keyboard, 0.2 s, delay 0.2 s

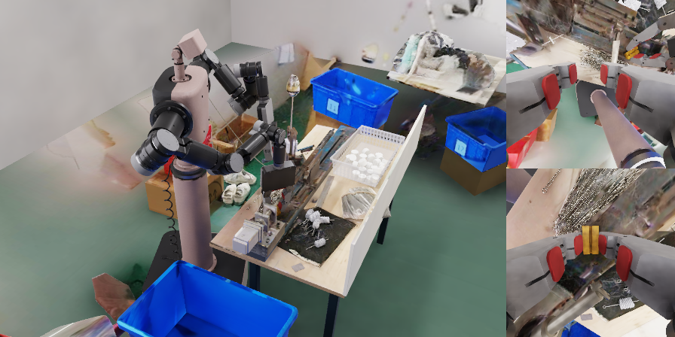R 103 1290 1554, -1 99 12, 95 -3 30, 34. L 83 1137 1768, 13 98 -16, -25 -13 -96, 52. Camera 1346, 0 56 83, 100 0 0

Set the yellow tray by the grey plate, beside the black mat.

R> x13 L> z2
